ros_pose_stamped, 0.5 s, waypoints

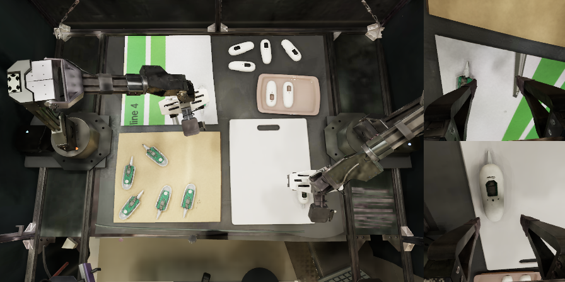R -142 -276 66, 1 1 -100, 3 100 1, 56. L 97 101 65, 0 1 -100, -29 96 1, 56. Camera -218 16 986, 22 0 -98, 0 -100 0
right_pose: {position: {x: -0.1424, y: -0.2757, z: 0.0655}, orientation: {x: 0.016, y: 1.000, z: 0.005, w: 0.004}}
right_gripper: {position: 0.0558}
left_pose: {position: {x: 0.0965, y: 0.1012, z: 0.0648}, orientation: {x: -0.148, y: 0.989, z: 0.003, w: 0.001}}
left_gripper: {position: 0.0556}

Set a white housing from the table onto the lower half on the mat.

right_pose: {position: {x: 0.0520, y: -0.2031, z: 0.0664}, orientation: {x: 0.243, y: 0.970, z: 0.002, w: -0.002}}
right_gripper: {position: 0.0565}
left_pose: {position: {x: -0.0503, y: 0.2106, z: 0.0662}, orientation: {x: -0.427, y: 0.904, z: -0.004, w: -0.001}}
